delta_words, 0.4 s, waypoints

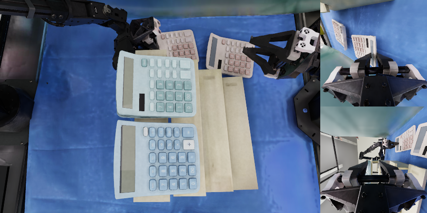R 194 467 252, -93 -2 37, -2 100 1, 38. L -46 652 351, 56 83 -3, -82 55 -13, 17. Camera 680, -3 97 24, 100 4 0

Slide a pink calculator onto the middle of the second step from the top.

R tipaway 0 close 1 L up 13 away 1 tipaway 0 close 17
